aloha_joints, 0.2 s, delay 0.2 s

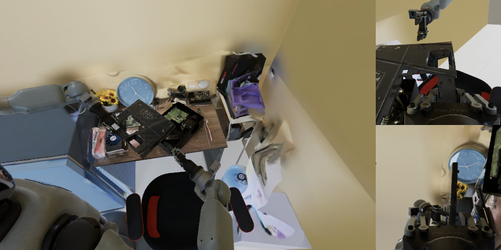R joints -157 12 103 104 132 -41 -48, 400 -283 263, 51 86 -3, 13 -11 -98, 57. L joints 140 51 -102 -83 -66 -11 66, 434 -36 220, -33 -80 -51, -87 46 -16, 32. Camera 42 -468 952, 58 14 -80, 24 -97 0
[2.442, 0.886, -1.774, -1.450, -1.146, -0.185, 1.153, 0.32, -2.745, 0.212, 1.796, 1.817, 2.300, -0.715, -0.843, 0.56]

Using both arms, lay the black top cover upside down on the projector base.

[2.442, 0.897, -1.784, -1.418, -1.154, -0.219, 1.209, 0.00, -2.745, 0.205, 1.797, 1.820, 2.298, -0.716, -0.833, 0.55]
